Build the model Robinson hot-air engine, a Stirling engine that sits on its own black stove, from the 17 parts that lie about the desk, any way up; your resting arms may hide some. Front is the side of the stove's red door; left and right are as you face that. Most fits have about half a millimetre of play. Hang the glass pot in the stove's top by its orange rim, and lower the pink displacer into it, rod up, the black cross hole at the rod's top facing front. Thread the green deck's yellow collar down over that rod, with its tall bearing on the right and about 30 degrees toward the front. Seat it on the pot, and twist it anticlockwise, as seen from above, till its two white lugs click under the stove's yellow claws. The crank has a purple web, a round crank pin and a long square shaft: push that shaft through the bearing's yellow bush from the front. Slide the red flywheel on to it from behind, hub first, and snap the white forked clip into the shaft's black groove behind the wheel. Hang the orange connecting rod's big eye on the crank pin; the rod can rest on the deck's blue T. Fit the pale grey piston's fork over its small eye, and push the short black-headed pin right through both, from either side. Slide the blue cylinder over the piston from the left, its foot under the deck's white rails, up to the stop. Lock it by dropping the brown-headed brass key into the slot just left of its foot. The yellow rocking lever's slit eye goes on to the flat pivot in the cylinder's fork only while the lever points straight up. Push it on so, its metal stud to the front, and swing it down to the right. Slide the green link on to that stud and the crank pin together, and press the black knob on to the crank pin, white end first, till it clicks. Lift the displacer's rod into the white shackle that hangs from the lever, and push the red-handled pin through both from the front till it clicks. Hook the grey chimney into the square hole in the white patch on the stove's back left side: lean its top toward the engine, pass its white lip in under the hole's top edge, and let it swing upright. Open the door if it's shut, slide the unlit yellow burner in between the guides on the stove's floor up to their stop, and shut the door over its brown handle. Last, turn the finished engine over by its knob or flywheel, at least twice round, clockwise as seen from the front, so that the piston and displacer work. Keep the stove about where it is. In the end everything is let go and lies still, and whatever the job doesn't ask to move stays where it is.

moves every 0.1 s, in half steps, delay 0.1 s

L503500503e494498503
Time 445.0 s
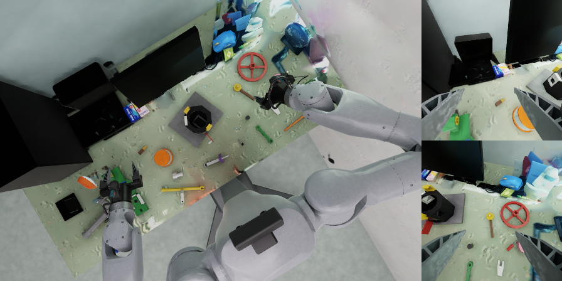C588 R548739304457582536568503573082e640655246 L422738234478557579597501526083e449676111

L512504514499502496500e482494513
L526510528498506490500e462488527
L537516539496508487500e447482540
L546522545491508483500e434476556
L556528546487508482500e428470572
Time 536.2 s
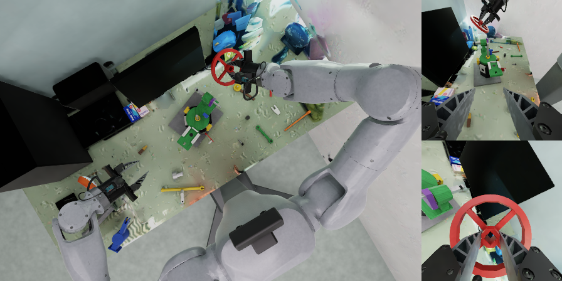C588 R513727314430563534491445583025e591620271 L445727233561558555567500426046e435684127

R473452424506474514490e510476476
R484472454503486508490e505486486
R494488483501494504490e501494493
R499496496
hold
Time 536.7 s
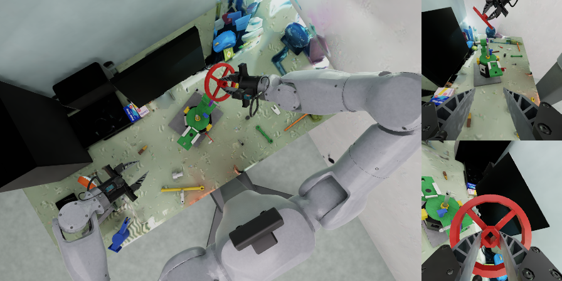C588 R509721304422556526485442580025e592616267 L445727233561558555567500426046e435683127

hold
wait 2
L496500501e496494501
L489494503496496499500e490480504
L475488506490492496500e483462509
L463482509484488496500e475444517
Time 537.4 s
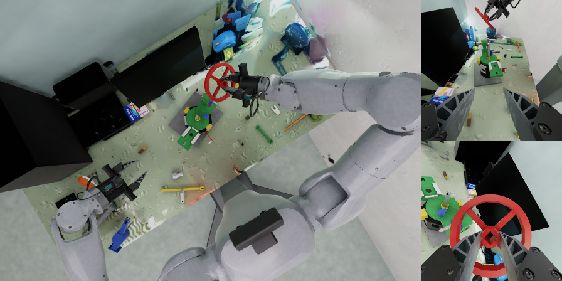C588 R509720304422556526485442580025e592616267 L443726234560558555569497427046e433679129

L455478518483484497500e469428526
L457472530480484497500e465418539
L462470544476486496500e463412559
L474466561477486495500e464412577
L493468579477488495500e469418592
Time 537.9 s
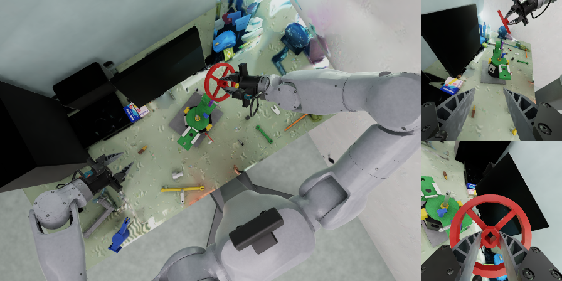C588 R509720304422556526485441580025e592616267 L434717245556563553578480441046e425661141

L513472593477492495500e475424609
L544478610479494490500e484438626
L571490613477498486500e494454636
L599498613477502483500e504470643
L622506607477504481500e515486640
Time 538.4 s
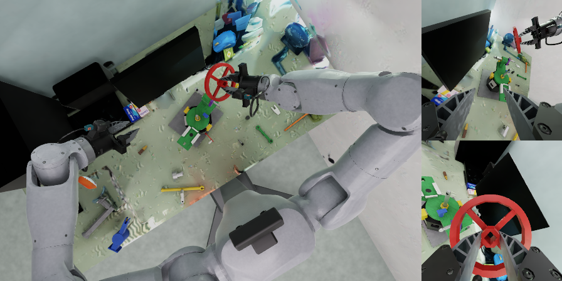C588 R509720304422556526485441580025e592616267 L446711272561566544578460452046e422647170

L640512594478506479500e523502634
L650516581477508478500e530514624
L648516563478510476500e534522611
L638514547481508479500e535524593
L618512531484508482500e534524572
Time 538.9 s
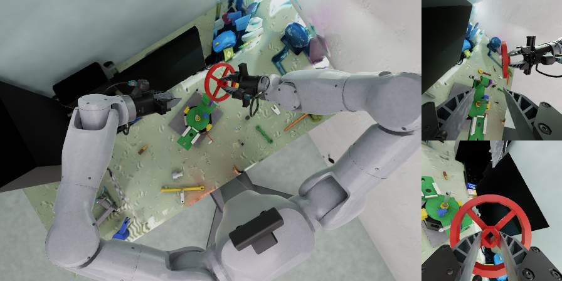C588 R509720304422556526485441580025e592616267 L482713291576558529565436458046e428648198

L592508520488508486500e526520553
L554506511493504493500e517512531
L521504504e506504511
L504502501
hold
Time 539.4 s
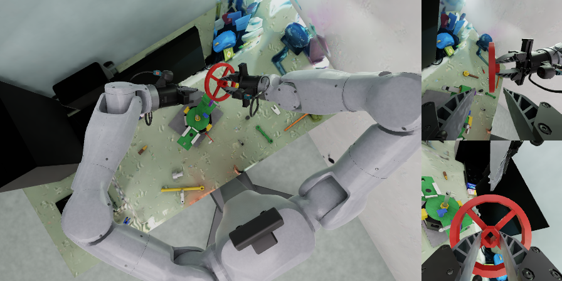C588 R509720304422556526485441580025e592616267 L494714293580555523559430460046e433651208

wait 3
L518510504e504504507
L552530509e514510522
L564536506e517512525
L540524497e510506515
L508510497
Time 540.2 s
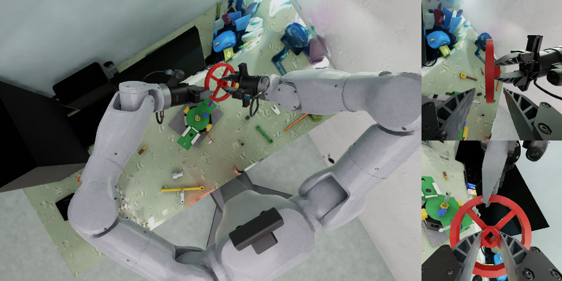C588 R509720304422556526485441580025e592616267 L503719295580555523559430460046e435653211

hold
hold
hold
L499500499499500501460
L500500500499500501460
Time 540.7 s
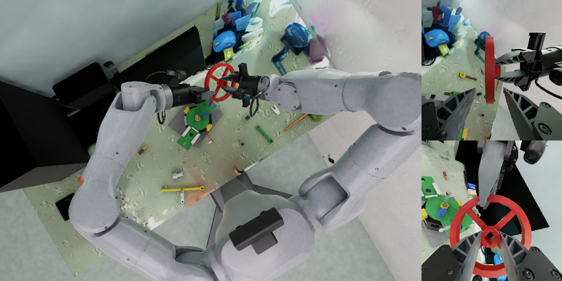C588 R509720304422556526485441580025e592616267 L503719295580555523559430460040e435653211

L500498500500500500467
L499498501500498500487
L497500500500498500489
L497500500501500501489
L497498500501500501489
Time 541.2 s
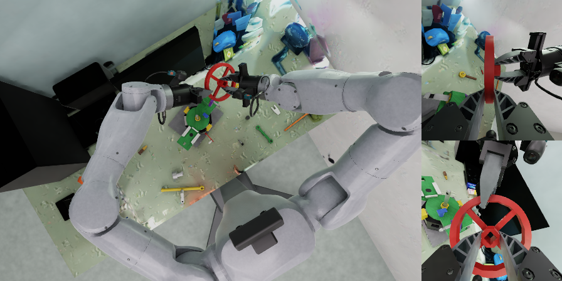C588 R509720304422556526484442580025e592616267 L504719295580555523559430461012e435653211

hold
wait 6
R500502500500500500514
R500502500500500500512
R500502500500500500509
hold
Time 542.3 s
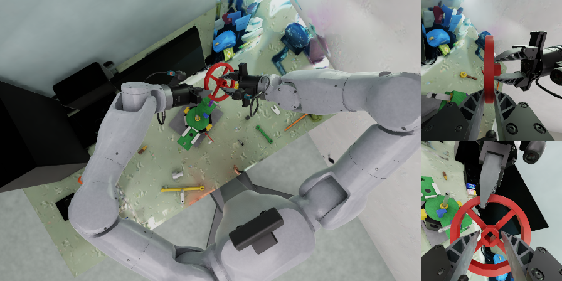C588 R509720304421556526485441579035e593615266 L503719295580556523560431460012e435653211

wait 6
R518488495e511486483
R548466485e532468453
R553458479e539464443
R528472491e524480464
R506488497
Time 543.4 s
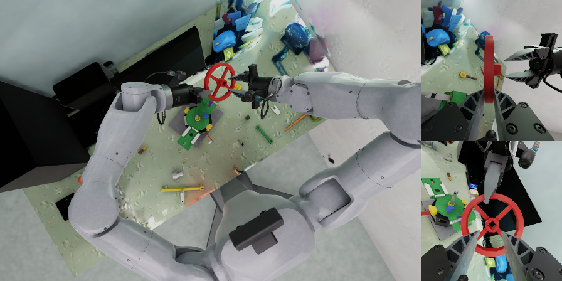C588 R517716301422556526484441580035e597612260 L503719295580555523560430460012e435653211

hold
hold
hold
R506496506501502501500e506502497
R520490528506508508500e525510500
R540482556512516517500e551526499
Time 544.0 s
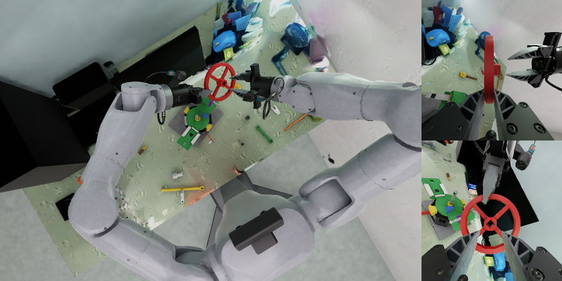C588 R518714302421555528486440579035e600612259 L503719295580555523560430460012e435653211

R565478577515524525500e576542499
R583482581515530531500e593560496
R599498571513534535500e602580493
R603518552513534538500e600600491
R598540525509530539500e595616489
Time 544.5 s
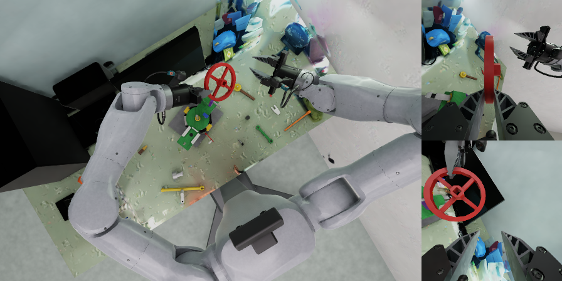C588 R537711319420530552518430569035e618626258 L503719295580555523560430460012e435653211

R581560497503526540500e582628485
R556574471498522540500e565636485
R529580447495516540500e545636485
R505578435492512537500e528630485
R485570430491508533500e513616487
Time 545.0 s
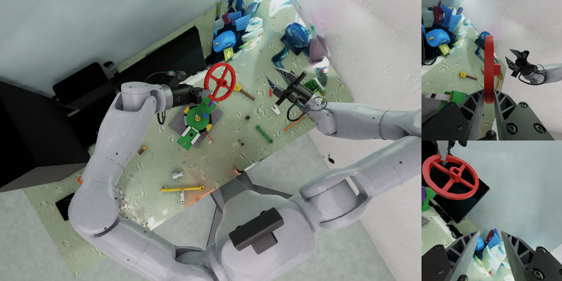C588 R553729311426501567555443561035e635658255 L503719295580555523560430460012e435653211

R474552433492502528500e501598490
R472536445495500523500e496572493
R485524466496500513500e496544496
R493514485496500504500e499518499
hold
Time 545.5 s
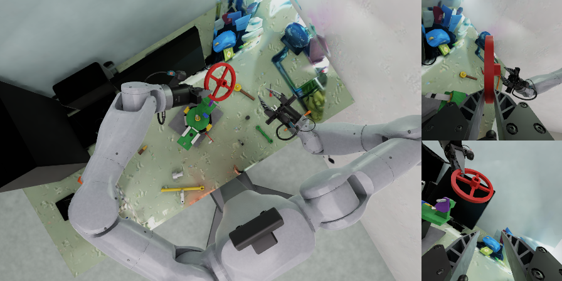C588 R548737300427492568563455563035e635676253 L503719295580555523560430460012e435653211

hold
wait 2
R490506499499500504500e497516500
R460520489497498514500e486552500
R416536472495492523500e465594508
R369534457496484530500e439616519
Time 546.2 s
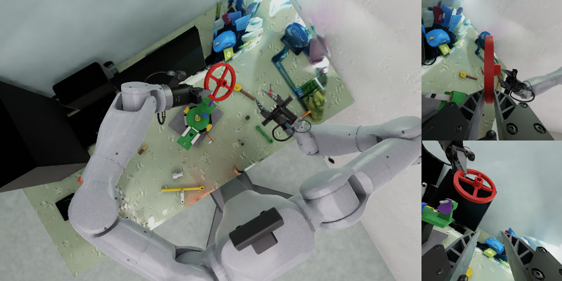C588 R540741297426488567565461565035e631684254 L503719295580555523560430460012e435653211

R341518446498476531500e418612530
R348504444499474527500e414588531
R392494459502480518500e435554524
R449494481503490508500e469522512
R487498496
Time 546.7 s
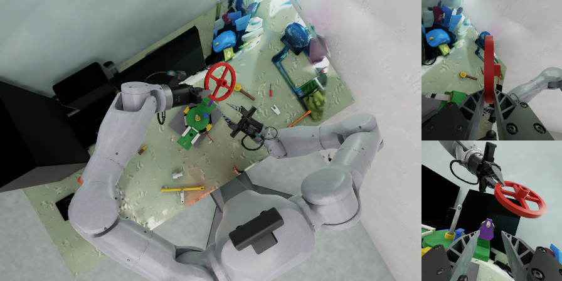C588 R511743286420474554559473576035e618703258 L503719295580555523560430460012e436652212

hold
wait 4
L472512520507504518490e514482514
L401520568525510560490e547438535
L333492609540516594490e577404544
L347458597537514583490e570416531
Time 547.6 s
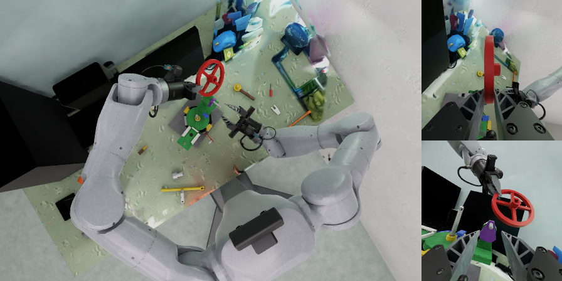C588 R512743286420474553559473576035e617703259 L485722306557577528576463447012e441646215

L427464549518506539490e536458512
L483490509502502510490
L497502500
L496502501
hold
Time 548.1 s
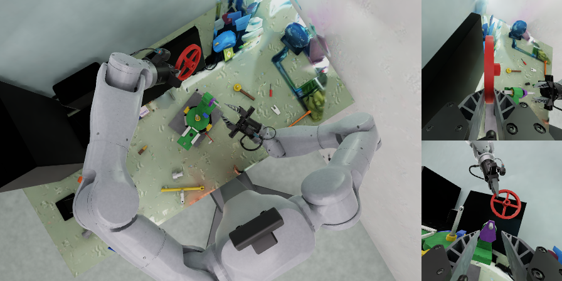C588 R512743286420474553559473576035e617703259 L476717312544584533579481442012e448637218

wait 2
L499518496501500504490e499500499
L497558483504504513490e499496496
L499598460509508520490e499494496
L499614443509508520490e500492494
L499600438507504515490e500492494
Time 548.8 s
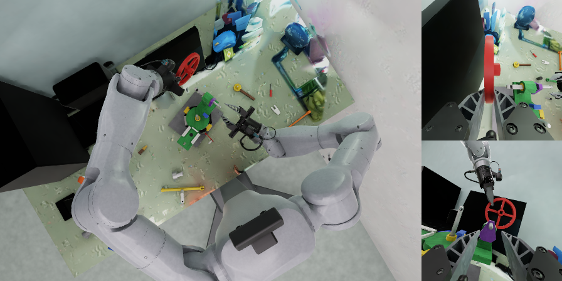C588 R512743286420474553559473576035e617703259 L475734307535586537579495439012e448636218

L498564453504502510490e500494497
L501526476e500496497
L500502494
L501496501
hold
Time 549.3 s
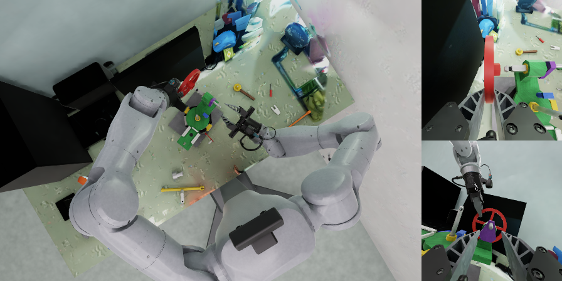C588 R512743286420474553559473576035e616704259 L475743301531587538578499438012e448636217

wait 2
R485496510e494502503
R459488527e482506510
R451482533e479506513
R471486519e487504507
R490494504
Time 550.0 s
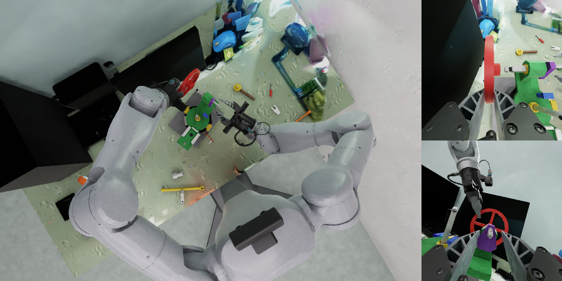C588 R505741291420474554559473576035e614704260 L475742301531587539578500438012e448635217

hold
hold
hold
R499500499500500497465
R499500499499500499465
R500498500500500500480
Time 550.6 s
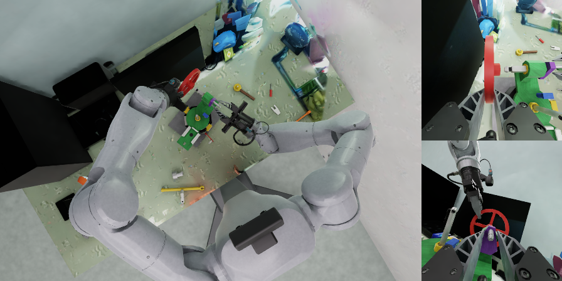C588 R505741291420475554559472576014e614705261 L475742301531587539578500438012e448635217

R500498500500498500494
R500498500500498500494
R500498500501500501494
hold
hold
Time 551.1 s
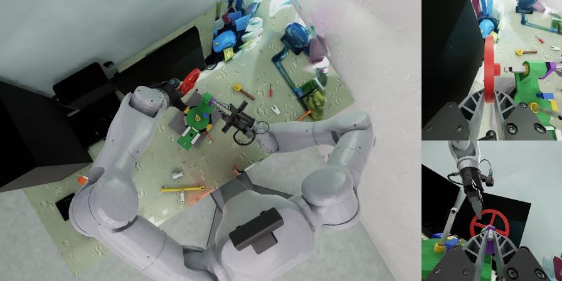C588 R505741291419474553559472576008e614704261 L475742301531587539578500438012e448635217

hold
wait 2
R499500499499502499494
R497500497511502489494
R496500496525500480494
R496500496531498477494
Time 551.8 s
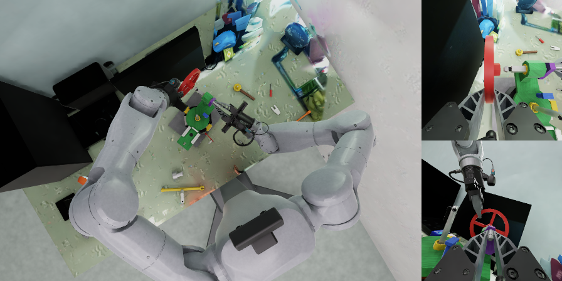C588 R504741291418476552557461572008e614704261 L475742301531587539578500438012e448635217

R496500496531498477494
R496500496529500476494
R494502494529500476494
R496502493529498476494
R494502494529498476494
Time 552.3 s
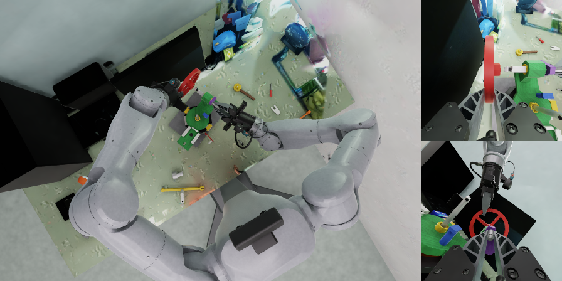C588 R503742290413481545545431557008e616700262 L475742301531587539578500438012e448635217

R496502496528500477494
R494504494528500477494
R496504493529498476494
R497504494529498476494
R496504496529498476494
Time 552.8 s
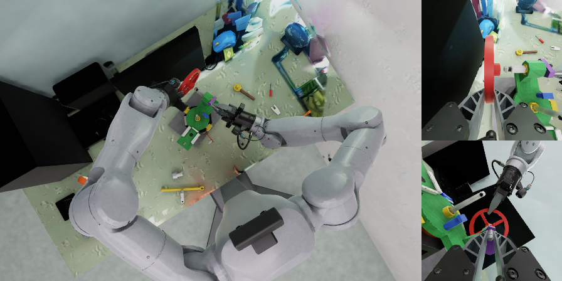C588 R503743289410487542530412537008e618697263 L475742301531587539578500438012e448635217

R496506496528498477494
R496506496528500477494
R496506496529500476494
R496506496528500474494
R496506496527498476494
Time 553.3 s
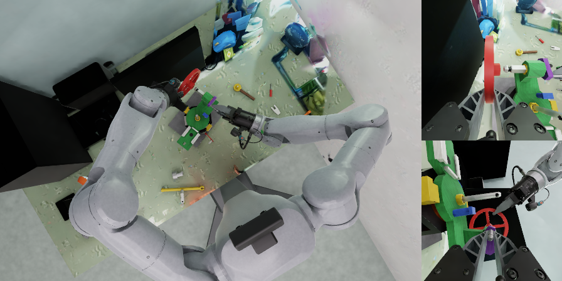C588 R502744288408497539507400507008e620693264 L475742301531587539578500438012e448635217

R497508494528498477494
R497508494528500477494
R497508497527500476494
R497508497527498476494
R499508496527498476494
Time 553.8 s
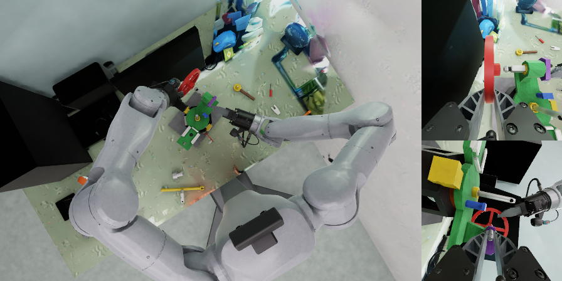C588 R502746288408506539485403480007e620690265 L475742301531587539578500438012e448635217

R499508496527500476494
R499508496527500476494
R500508497528500477494
R500510497528500477494
R499510499527500476494
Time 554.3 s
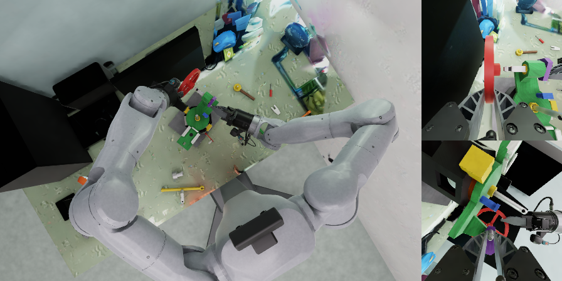C588 R502747288411514543465418454007e620688266 L475742301531587539578500438012e448635217

R499508499527500476494
R500508497527500476494
R501508499527500476494
R500510500527500476494
R500510500527498476494
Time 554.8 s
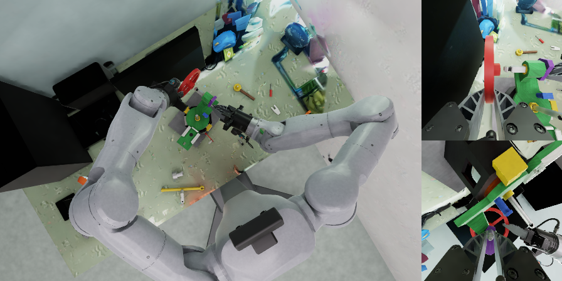C588 R503748289415521548449443435007e618687268 L475742301531587539578500438012e448635217

R501508499527498476494
R503508500527500476494
R503508500528500477494
R503508500528500477494
R503508500527500476494
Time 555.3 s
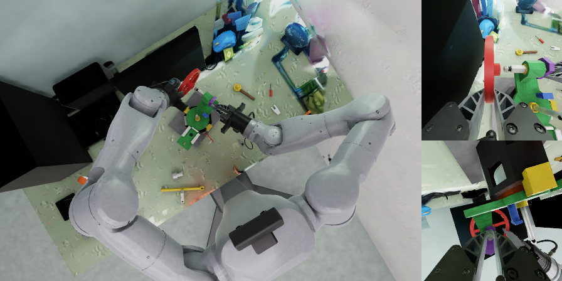C588 R503749290420525554441475424007e616687270 L475742301531587539578500438012e448635217

R501508501527500476494
R501508501527500476494
R504508501527500476494e492516500
R504508501529500476494e490516499
R504508501528500477494
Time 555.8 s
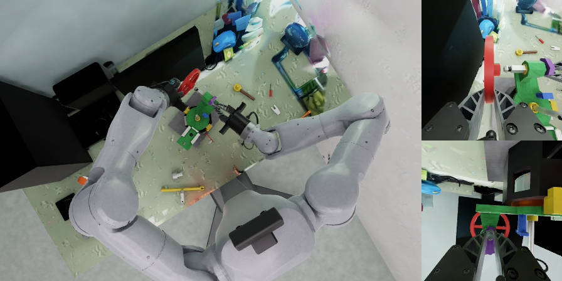C588 R504750291426526561439510422007e614689271 L475742301531587539578500438012e448635217

R503508503528500477494
R503506500514500486494
R501508499
R501506499
R501506499
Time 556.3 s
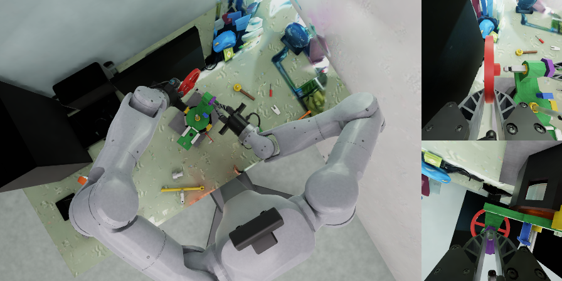C588 R505750292428525565440525424007e612691271 L475742301531587539578500438012e448635217

R501508499
R501508499
R501506499
R501506499
R501508499
R501508499
R501506499
R501506499
R501508499
R501508499 L504498496
R501506499 L508494494501500501490
R501506499 L511494494
R501508499 L510496493
R501508499 L506498494
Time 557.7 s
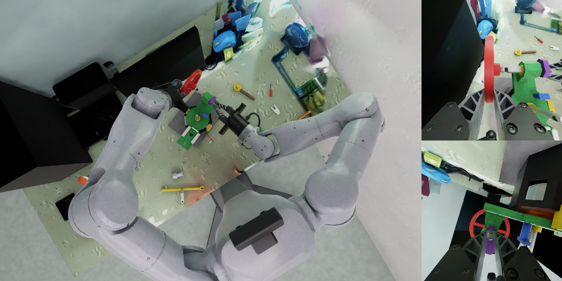C588 R505750292428525565440525424007e612691271 L477742300531587539578501438012e448634217

R501506499 L506498494
R501506499 L507498496
R501508499 L507498496
R501508499 L504500496
R501506499
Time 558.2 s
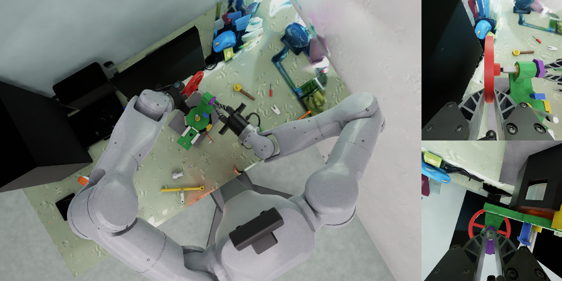C588 R505750292428525565440525424007e612691271 L478742298531587539578501438012e448633216

R501506499
R501508499
R501508499
R501506499
R501506499
R501508499
R501508499
R501506499
R501506499
R501508499
R501508499
R501506499 L507500496
R501506499 L513500490
R501508499 L517500486
R501508499 L517500486
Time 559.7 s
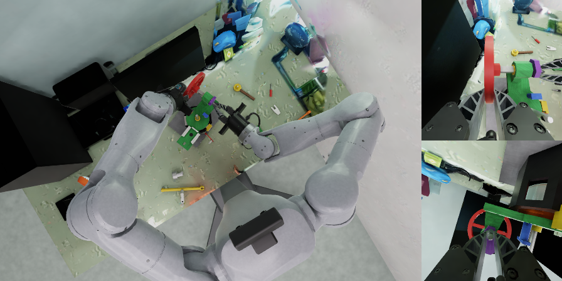C588 R505750292428525565440525424007e612691271 L480742297531587539578501438012e448632216

R501506499 L515500487
R501506499 L514500488
R501508499 L511500491
R501506499 L507500496
R501506499 L504500496
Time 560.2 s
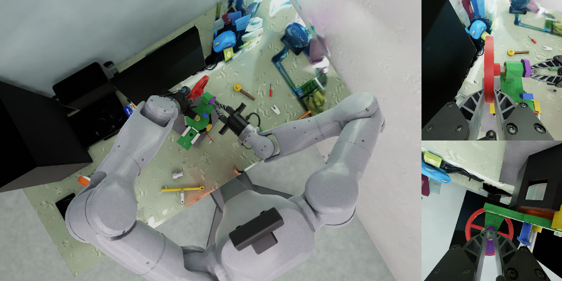C588 R505750292428525565440525424007e612691271 L483742294531587539578500438012e448631215

R501508499 L508500494
R501508499 L510500493
R501506499 L508500494
R501506499 L504500496
R501506499
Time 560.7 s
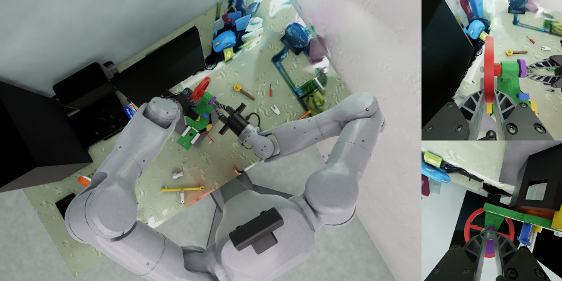C588 R505750292428525565440525424007e612691271 L485742293531587539578500438012e448631215

R501508499
R501508499
R501506499
R501506499
R501506499
R501508499
R501508499
R501506499
R501506499
R501506499
R501508499
R501508499500500497514 L500500500500500500514
R501506499500500497512 L500500500500500500512
R501504499500500500508 L500500500500500500509
hold
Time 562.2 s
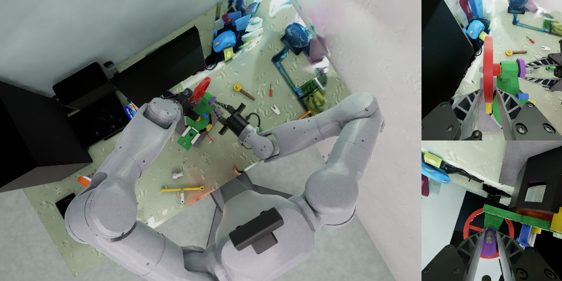C588 R504750292428526565441526424018e612691271 L485742293531587539578501438022e448631215

R503504500
R503504500
hold
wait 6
L493482493e496488487
L480450478e490464462
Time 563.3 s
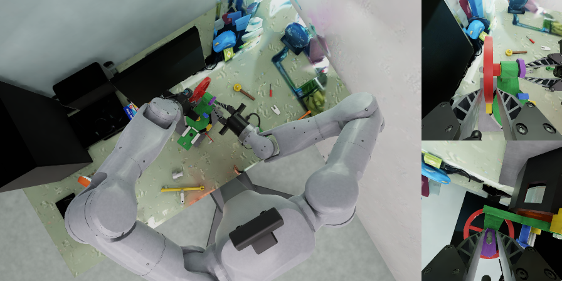C588 R505751292428526565441525424018e612691271 L485741292531587539578500438022e448630213

L477440475e489458453
L486466486e494476472
L494492494
L497502497
L497502497
